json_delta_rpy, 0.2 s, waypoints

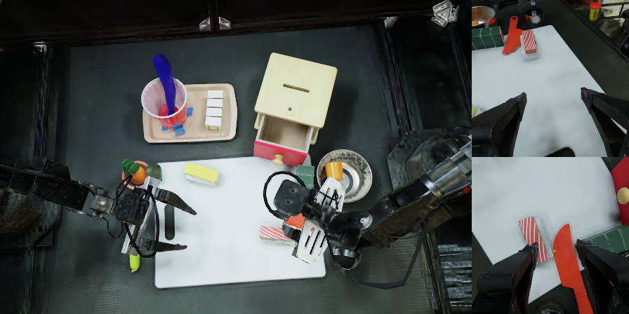R -85 -127 108, 28 43 -86, 87 -50 3, 41. L -92 84 86, -31 -88 -36, -95 32 1, 62. Camera -206 -20 882, 31 -1 -95, -7 -100 -1

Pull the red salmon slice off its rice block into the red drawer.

{"right": {"position": {"x": -14.8, "y": -3.6, "z": -3.8}, "rotation": {"roll": -0.4, "pitch": 1.5, "yaw": 11.0}}}
